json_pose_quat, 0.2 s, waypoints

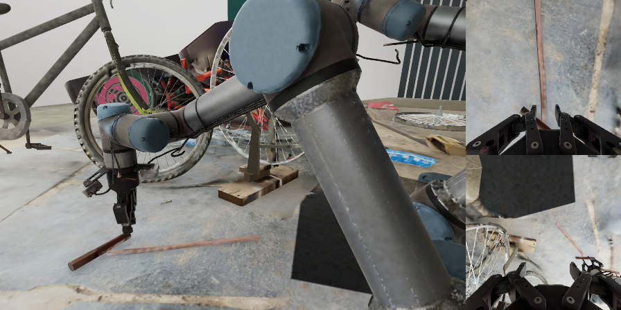R 379 -98 412, 47 2 -88, -3 100 1, 88. L 690 241 92, 0 0 -100, -62 78 0, 41. Camera 94 660 501, 51 -81 -30, -84 -54 0
{"right": {"position": [0.379, -0.098, 0.412], "rotation": [0.240, -0.014, 0.971, 0.007], "gripper": 0.088}, "left": {"position": [0.690, 0.241, 0.092], "rotation": [0.000, 0.330, -0.944, 0.000], "gripper": 0.041}}

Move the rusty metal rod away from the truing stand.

{"left": {"position": [0.680, 0.228, 0.032], "rotation": [0.000, 0.371, -0.929, 0.000], "gripper": 0.048}}
